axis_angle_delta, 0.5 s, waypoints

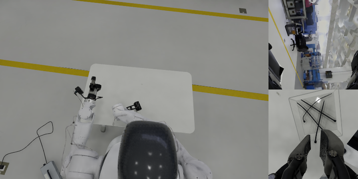R 397 77 81, 25 -32 -91, -87 -48 -7, 15. L 535 338 361, 99 -6 10, -10 -1 100, 120. Camera 26 37 1359, 42 3 -91, 10 -99 2

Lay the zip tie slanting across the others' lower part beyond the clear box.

right position: -0.1 0.4 -0.5; rotation: -0.45 -0.38 0.80 0.2
